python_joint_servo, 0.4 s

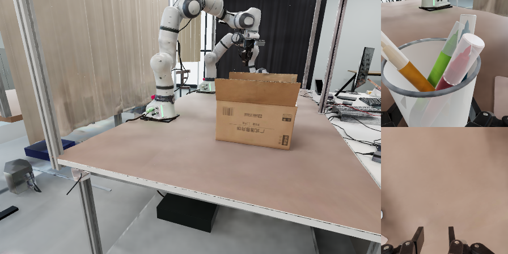R joints 7 11 38 -99 -2 106 64, 427 -110 330, -10 4 -99, -32 -95 0, 37. L joints -4 44 -11 -110 -52 109 152, 420 216 32, -52 -72 -45, -80 59 -2, 83. Camera 636 -1751 413, -34 88 -33, 93 36 1
right.servo_j([0.131, 0.198, 0.657, -1.727, -0.027, 1.846, 1.120])
right.gripper.move(0.037)
left.servo_j([-0.071, 0.762, -0.186, -1.927, -0.907, 1.911, 2.651])
left.gripper.move(0.083)

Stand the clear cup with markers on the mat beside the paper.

right.servo_j([0.132, 0.202, 0.658, -1.724, -0.029, 1.849, 1.122])
right.gripper.move(0.036)
left.servo_j([-0.061, 0.789, -0.204, -1.894, -0.889, 1.909, 2.642])
left.gripper.move(0.044)
